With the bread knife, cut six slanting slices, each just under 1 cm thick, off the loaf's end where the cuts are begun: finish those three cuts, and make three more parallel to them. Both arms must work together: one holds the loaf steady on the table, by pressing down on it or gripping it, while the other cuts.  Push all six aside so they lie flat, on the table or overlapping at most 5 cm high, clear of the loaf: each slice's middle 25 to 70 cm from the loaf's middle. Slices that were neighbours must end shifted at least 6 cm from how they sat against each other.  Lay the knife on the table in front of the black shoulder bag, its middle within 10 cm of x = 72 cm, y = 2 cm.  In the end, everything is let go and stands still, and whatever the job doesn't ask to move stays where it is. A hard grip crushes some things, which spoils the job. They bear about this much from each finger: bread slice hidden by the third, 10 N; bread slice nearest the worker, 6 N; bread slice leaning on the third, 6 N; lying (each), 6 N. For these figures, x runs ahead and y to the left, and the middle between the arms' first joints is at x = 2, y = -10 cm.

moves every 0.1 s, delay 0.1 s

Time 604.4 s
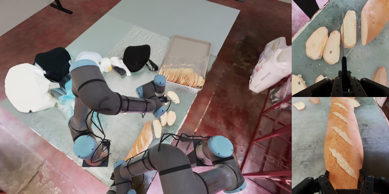C561 R460794266519581555587511453066 L517769385500600499402499482013

L506498502516500503490
L502504501510500502490
L497505502505500501490
L493504503
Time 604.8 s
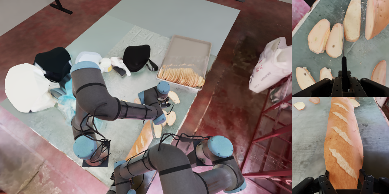C561 R460794266519581555587511453066 L519767385497599516402500482013

L489503507
L486502510
L484502513
L484501514
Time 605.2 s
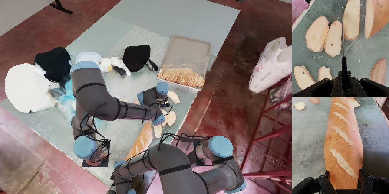C561 R460794266519581555587511453066 L517768387497599517402500482013

L487500512
L490500510
L495499502495500499490
L498498495490500498490
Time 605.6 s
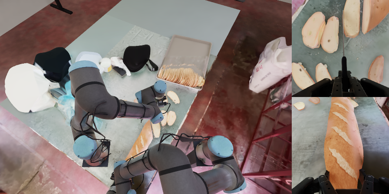C561 R460794266519581555587511453066 L514768390497599517402500482013

L501506476480500496490
L503513460472500494490
L503518454471500494490
L502521454473500494490
